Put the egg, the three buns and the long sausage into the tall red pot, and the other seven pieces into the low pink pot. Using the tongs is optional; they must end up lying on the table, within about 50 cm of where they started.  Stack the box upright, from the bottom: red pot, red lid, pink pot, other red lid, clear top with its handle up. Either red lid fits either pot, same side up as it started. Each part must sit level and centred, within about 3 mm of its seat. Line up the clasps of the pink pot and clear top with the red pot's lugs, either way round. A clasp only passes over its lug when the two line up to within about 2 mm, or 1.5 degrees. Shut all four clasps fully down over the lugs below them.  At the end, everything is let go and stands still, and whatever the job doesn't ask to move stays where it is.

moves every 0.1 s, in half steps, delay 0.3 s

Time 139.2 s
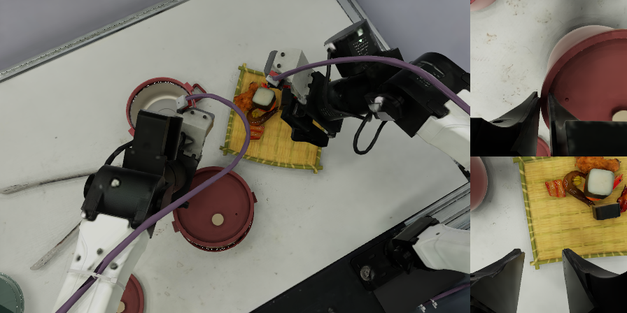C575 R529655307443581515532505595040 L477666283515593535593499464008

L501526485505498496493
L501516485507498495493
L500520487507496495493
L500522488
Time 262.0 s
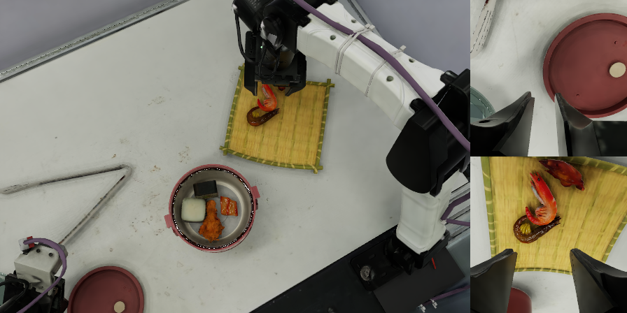C575 R521672334504598522600497496056 L422679234512590541596499473022

hold
hold
hold
hold
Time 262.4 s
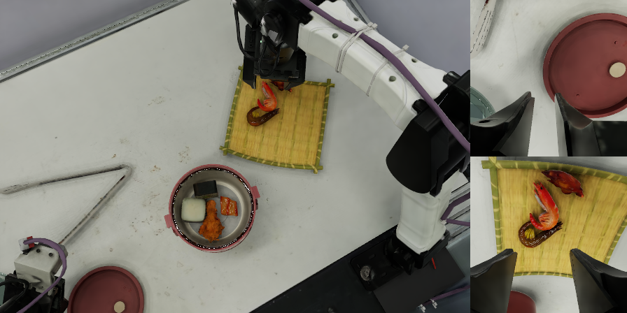C575 R521670336504597526600498494056 L422679234512590541596499473022

R500522500500496500500
R501546503500492500500
R502572505500490500500
R505590503496486498500
R504588505498488499500
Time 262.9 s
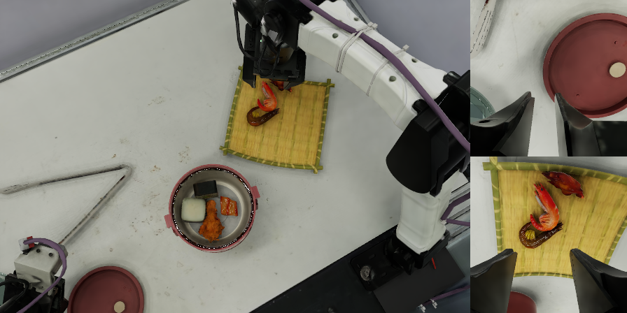C575 R520670337503596527600499493056 L422679234512590541596499473022

R500584504500488500500
R499580502498490499500
R499578497497492501500
R499558497497494501500
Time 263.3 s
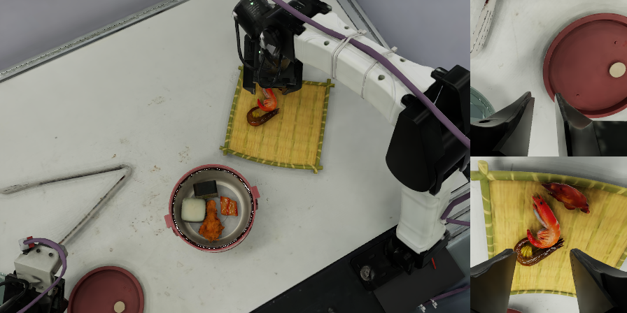C575 R521680338503596527600498497056 L422679234512590541596499473022

R504540493496494500500
R504524493496496500500
R505520491496496500500
R507520488494496499500
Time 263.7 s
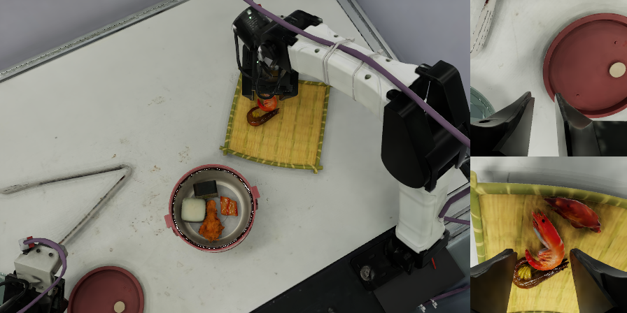C575 R520689339502596528600498498056 L422679234512590541596499473022

R508520486495496497500
R508518486495496497500
R504514489494496499500
R501506494496498500494
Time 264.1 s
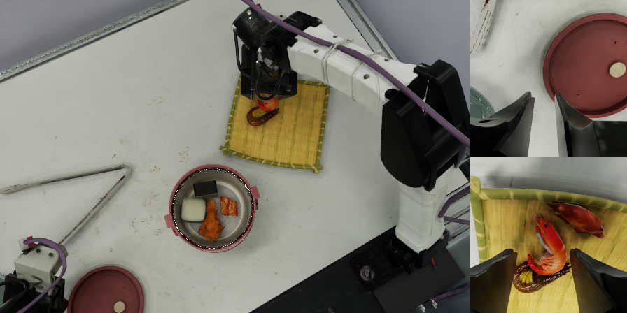C575 R520689339501596529600499499056 L422679234512590541596499473022

R497502496497498501494
R499500497499500502488
R498498499500500500488
R500498500500500500488
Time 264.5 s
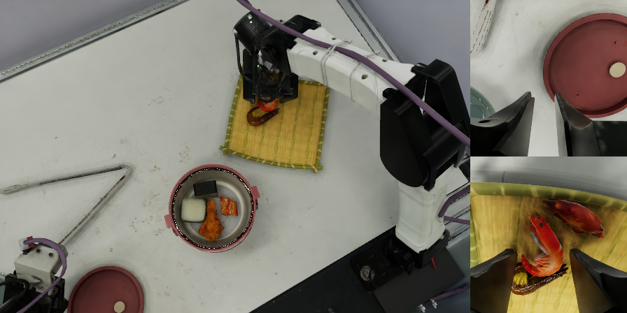C575 R521691338502596526600498500053 L422679234512590541596499473022

R500498500500500500488
R500498500500500500494
R500498500500500500494
R500464500500500500494
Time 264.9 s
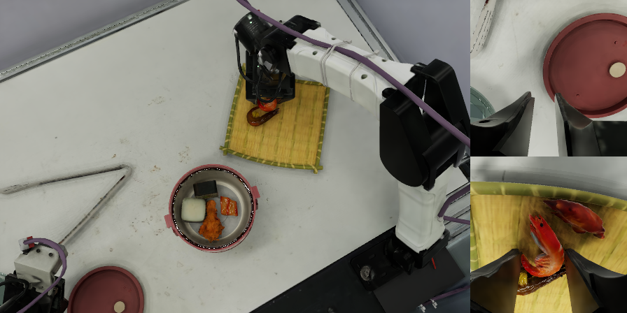C575 R521692338502597526600498500044 L422679234512590541596499473022

R500430500500500500504
R496386486
R488348475503500504500
R483336443503502506500
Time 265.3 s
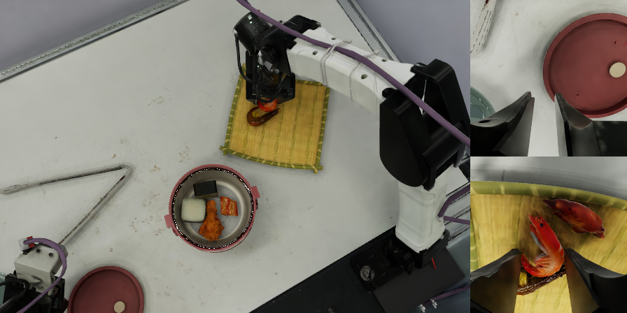C575 R521691337502597525600498500044 L422679234512590541596499473022

R488368443502502505500
R481368421502502508500
R477370412503504511500
R474360402502506513500
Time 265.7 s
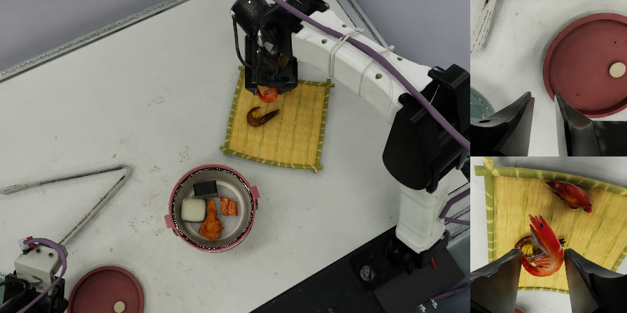C575 R520676336502597525600498501044 L422679234512590541596499473022

R479382422504506514500
R479376418507506517500
R483380409507508517500
R479400397505508516500
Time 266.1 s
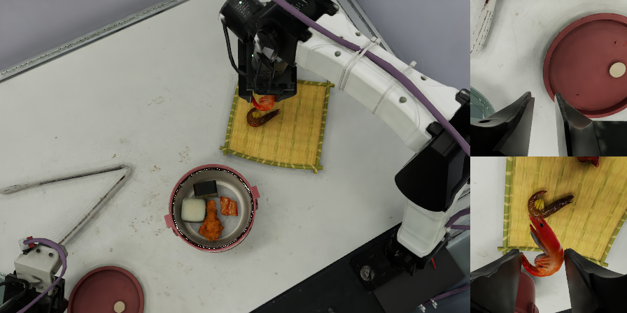C575 R515661325499597526600501502044 L422679234512590541596499473022

R471414393505506516500
R475434395505508516500
R488454425502510513500
R491470429501510507500
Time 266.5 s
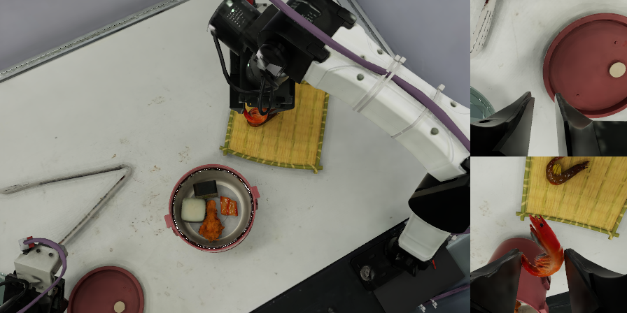C575 R510649312493596527600507502044 L422679234512590541596499473022

R491482425500510504500
R486486413498510504500
R490486422501508503500
R492484427503510506500
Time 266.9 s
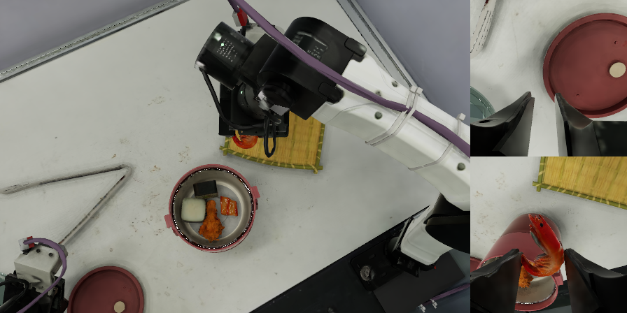C575 R506643300488595527599513501044 L422679234512590541596499473022

R495486434503512506500
R495488434506510506500
R490486440505510507500
R495486459506510506500
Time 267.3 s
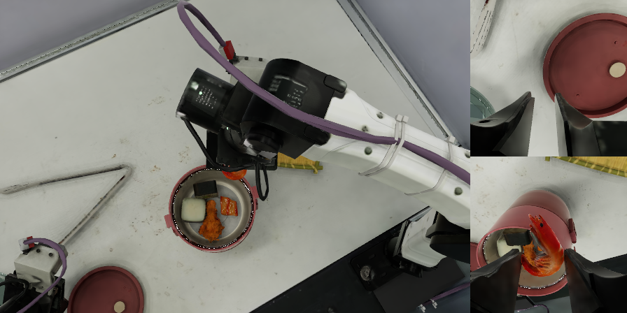C575 R502644287488596524599513501044 L422679234512590541596499473022

R497486471508510507500
R500486479508510507500
R503486479508508507500
R501484482507506508500
